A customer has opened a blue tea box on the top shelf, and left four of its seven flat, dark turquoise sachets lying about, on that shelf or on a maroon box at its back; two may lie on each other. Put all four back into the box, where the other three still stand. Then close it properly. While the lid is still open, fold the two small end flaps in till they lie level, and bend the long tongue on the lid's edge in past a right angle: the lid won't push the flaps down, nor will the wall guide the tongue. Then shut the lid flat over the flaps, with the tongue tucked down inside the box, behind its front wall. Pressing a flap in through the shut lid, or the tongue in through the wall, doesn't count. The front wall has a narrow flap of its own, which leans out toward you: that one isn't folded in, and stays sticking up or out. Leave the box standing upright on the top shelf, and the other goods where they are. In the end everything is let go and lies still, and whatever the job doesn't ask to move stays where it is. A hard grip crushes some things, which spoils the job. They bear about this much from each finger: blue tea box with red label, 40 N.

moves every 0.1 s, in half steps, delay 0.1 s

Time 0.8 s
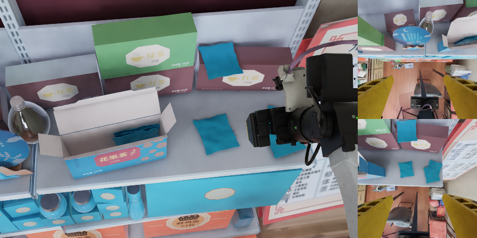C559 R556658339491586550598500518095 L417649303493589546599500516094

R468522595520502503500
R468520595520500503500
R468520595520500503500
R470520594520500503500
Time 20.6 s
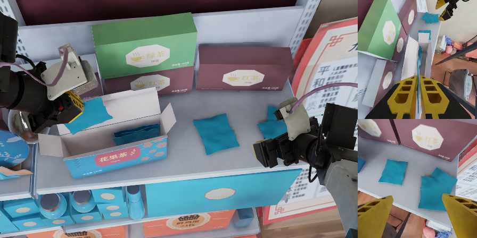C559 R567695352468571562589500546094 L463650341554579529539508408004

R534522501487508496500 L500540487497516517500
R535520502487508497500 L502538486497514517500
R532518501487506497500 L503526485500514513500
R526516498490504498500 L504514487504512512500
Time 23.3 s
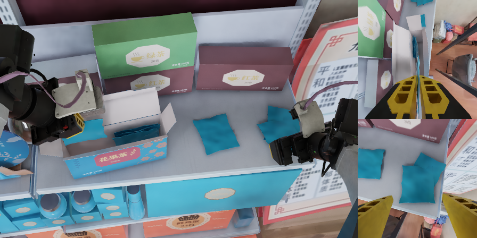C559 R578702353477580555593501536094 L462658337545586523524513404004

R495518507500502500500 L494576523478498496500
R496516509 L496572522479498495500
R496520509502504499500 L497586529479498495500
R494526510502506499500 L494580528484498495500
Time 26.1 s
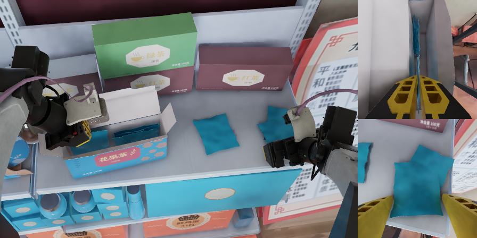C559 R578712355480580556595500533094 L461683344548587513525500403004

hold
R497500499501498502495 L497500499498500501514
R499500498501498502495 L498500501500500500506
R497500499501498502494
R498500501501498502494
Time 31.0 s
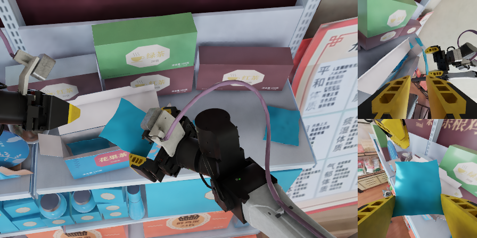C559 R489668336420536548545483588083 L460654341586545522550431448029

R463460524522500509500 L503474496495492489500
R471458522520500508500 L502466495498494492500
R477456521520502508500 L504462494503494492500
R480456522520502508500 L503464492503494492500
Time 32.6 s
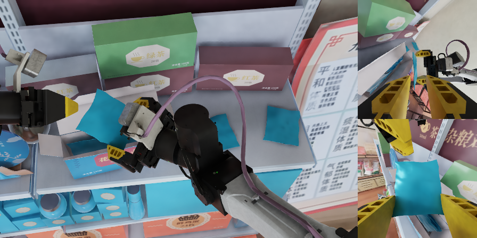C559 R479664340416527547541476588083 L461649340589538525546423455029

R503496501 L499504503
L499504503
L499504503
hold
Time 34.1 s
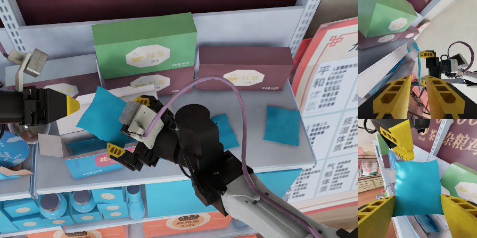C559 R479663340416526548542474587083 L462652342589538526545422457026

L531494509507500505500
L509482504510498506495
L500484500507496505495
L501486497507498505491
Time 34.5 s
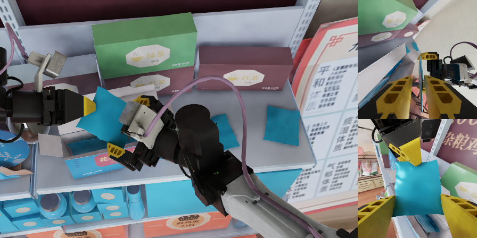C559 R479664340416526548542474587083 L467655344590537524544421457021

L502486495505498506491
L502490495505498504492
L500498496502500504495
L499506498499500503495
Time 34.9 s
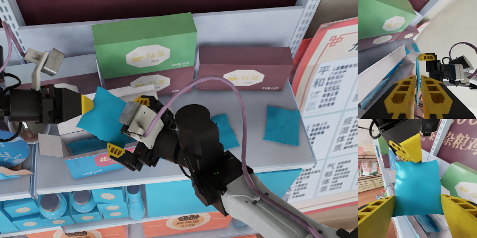C559 R479663340416526548542474587083 L467652344589538527546423455008

L502506499498500501495
L502506499
L500506500
L500506500
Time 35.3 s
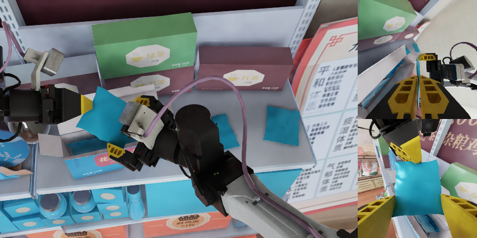C559 R479663340416526548542474587083 L467652344588538527547424455004

L500504500
R498502501499500498514 L500504500498500501506
R498500501500500500513
R499500503500500500508
hold
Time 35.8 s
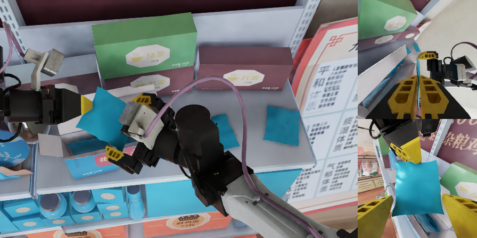C559 R479663340416526548542475587094 L467653344588539527547424455004

hold
hold
R509498495 L502498499503502501500
R520494490 L499498498507504505500
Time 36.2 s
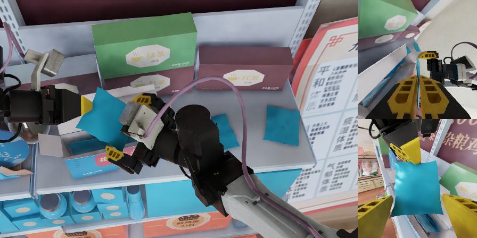C559 R479663340416526548542475587094 L467653344588539527548424456004

R548490480497502499500 L496494497514508515500
R570488466494506496500 L494492496521512523500
R568492470494506496500 L493492499521512523500
R570504475488510495500 L495504498519512524500
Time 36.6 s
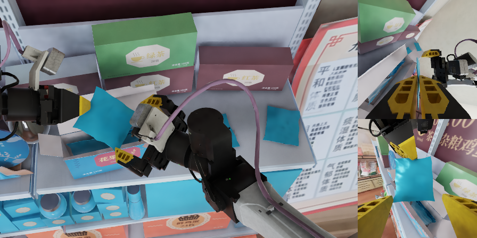C559 R486660337418525551545474585094 L466650343586543527551431449004

R574524482480516492500 L495516498515512526500
R580540486474520489500 L496516500515514526500
R585546490471524488500 L496510502519516528500
R588552496469528489500 L496508500522516529500
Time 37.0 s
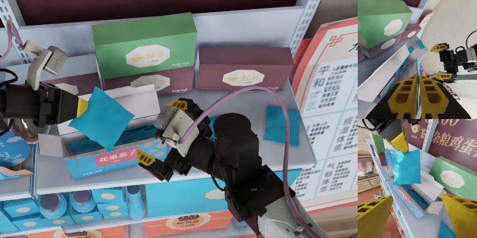C559 R497659335423529556551476582094 L465649342582550527555443439004

R579558500470526490500 L496512500518514527500
R577570505468528490500 L496512500519516528500
R575574511466530491500 L496508502520516530500
R565568509470528493500 L496508502519516528500
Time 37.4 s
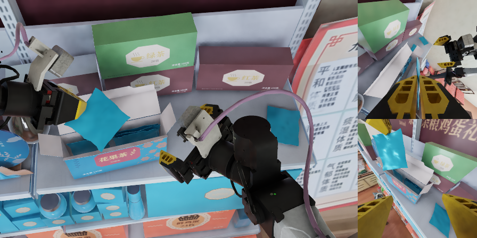C559 R509664336433539563561482577094 L465648341577557527557458429004

R564570515470530493500 L498510501517516529500
R561576518470530493500 L496514502516518532500
R555572519472528494500 L497514504515516528500
R555582524470530493500 L496514502516518530500
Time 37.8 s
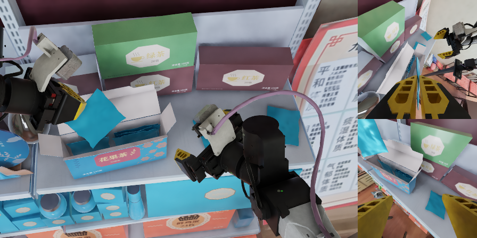C559 R518672340443548567571487569094 L465647341571565528555474421004

R554588526467532492500 L496516500516518530500
R549578525470528493500 L497514504514516527500
R549578529470530493500 L496518502515518528500
R548572536470532495500 L496518502516520532500
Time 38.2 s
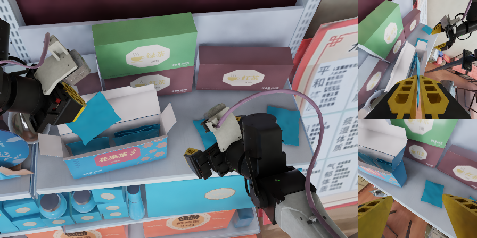C559 R525683344455559567580493560094 L465647340564571529551489415004

R538554534476528497500 L496520505513518529500
R535550538478530496500 L495520503513518529500
R532542535478530496500 L495524503512518528500
R532544535478528496500 L494528501509518527500
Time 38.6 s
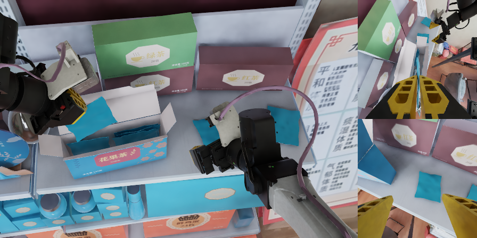C559 R530693349466568564587497550094 L465648339557577529543502410004

R526536525483522497500 L494524501506514521500
R524532517483520497500 L492528497503512519500
R522528516486520498500 L490534494499512516500
R519526519486518498500 L489534492498512514500
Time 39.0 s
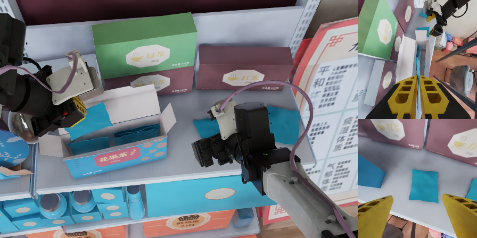C559 R533697353473574562591498542094 L464651339551581528535509407004

R517526516486516498500 L491524491502510513500
R517526511486514498500 L492516493503510510500
R516522510487514497500 L494510492505508509500
R516522510487514497500 L495504494507508510500
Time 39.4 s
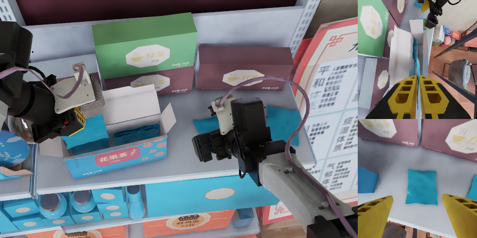C559 R534700355476576560593499537094 L463657337548585522531507405004

R517524511487514497500 L495506494506508508500
R515520508488512499500 L496500497508506507500
R513518503491508500500 L498494501509504504500
R511512499493506499500 L498490501508502503500
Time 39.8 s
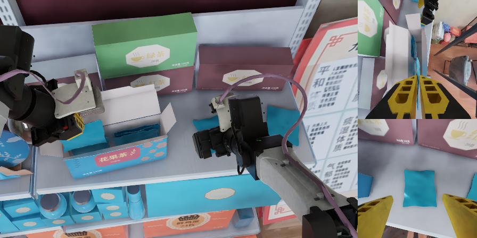C559 R535702357480579559594499533094 L462659336546586520527508404004

R511512499494506501500 L501488502507502501500
R509512500494506501500 L500490500505500502500
R509510500494506501500 L500490500
R506510499496504500500 L500490500
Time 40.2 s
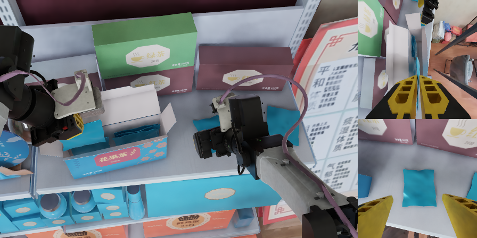C559 R535702357481579558595500532094 L462659336545586521526510404004

R504506500 L502494499
hold
hold
hold
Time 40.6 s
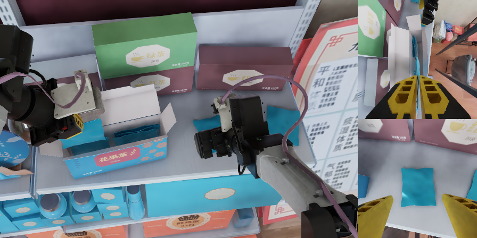C559 R536703357481580557595500530094 L462657336545586523526512404004

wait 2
L499510503497500499500
R499502503 L500516504495500498500
R498506505 L499538512487500497500
R497510508 L498556519482500496500
R495514512 L498580526478500496500
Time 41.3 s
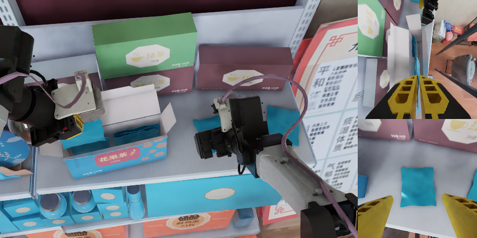C559 R536704357482581556595500530094 L462659336545587522526511404004

R493516517 L498596530475500495500
R493508517 L500576522479500495500
R492506520 L498566521486500494500
R492504520507498501500 L497556520492500493500
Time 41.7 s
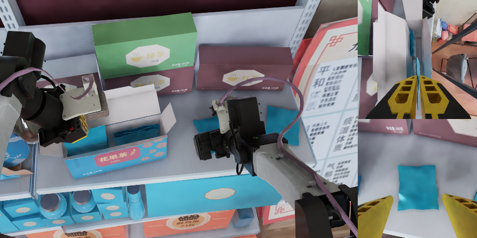C559 R536708357482582555595500530094 L462669339545588514526502403004

R490504521507498501500 L497554520495500494500
R492506515505498502500 L495552521495500494500
R493504513505498502500 L495546521496500493500
R492502511507498501500 L496544518496500493500
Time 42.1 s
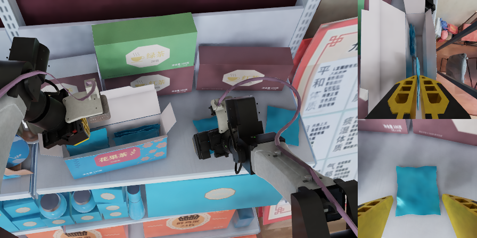C559 R536710359482582555595500530094 L462674340545589513526501403004

R494500510507498501500 L497546515495500494500
R493502508 L497540513495500494500
R494508505 L497536513495500494500
R495514503 L498538510495500494500
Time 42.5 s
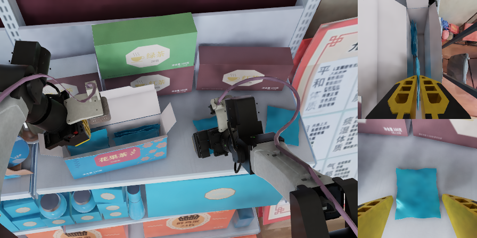C559 R535710360482581556595500530094 L461678342545588514526502403004

R496518500 L497540508495500494500
R495514498 L496536506493500495500
R495512496 L496526506495500494500
R496512493 L496518506495500494500
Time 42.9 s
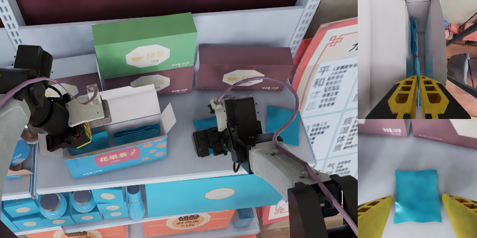C559 R535711361482580557595500530094 L461681342545589513526501403004

R498512492 L498518505495500494500
R498512492 L497518504495500494500
R498510492 L497520504495500494500
R496504497 L497518504495500494500
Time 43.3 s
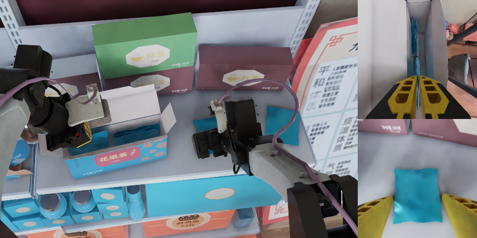C559 R535712361482580557595500530094 L461681343545588513526501403004

L499516503495502496500
L502508499
R501504497
R501502497 L503494496
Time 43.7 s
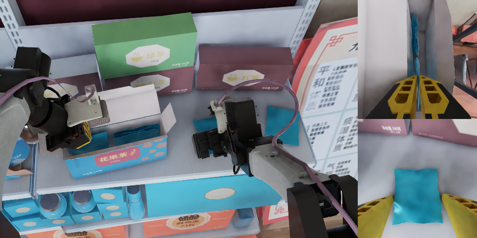C559 R535712361482580558595500530094 L461684343547588511526499403004

R501502497 L501496497
R500504496 L501496497
R500504496 L501496497
R501502497 L501496497
R500502496 L499496498
R500502496 L499496498
R500502496 L499496498
R500502496 L499496498
R500502496
R500504496
R500504496
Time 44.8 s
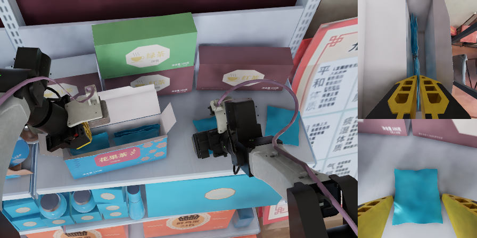C559 R535712361482579558595500530094 L461684343547587511525498403004

R501502497497500499495 L500496500500498500514
R501502497497500499495 L500496500500500500507
R501502497497500499494
R501502497497500499494
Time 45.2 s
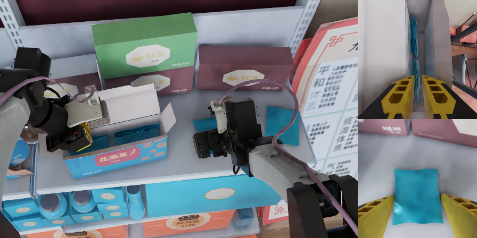C559 R535712361482579558595500530090 L461684343547587510525498403014

R501502497497500499494 L499496503
R501502497498500501494 L500496504
R501502497498500501494 L500498504
R501502497498500501494
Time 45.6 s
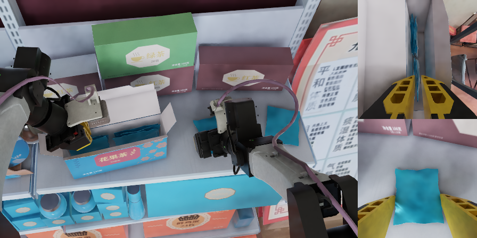C559 R535712361482580558595500530084 L461684343547587510525498403011

R501502497497500499494
R502502499497500499495
R502502499497500499495
R502494495498500501507 L499490498503498501500
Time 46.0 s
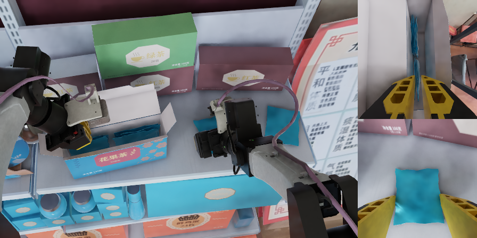C559 R535712361482580558595500530082 L461683343547587511525498403011

R503484492 L500478496507500501500
R507458483 L500446491515498499500
R510430475503498501500 L499414485524498499500
R515408468511492503500 L501410484520494494500
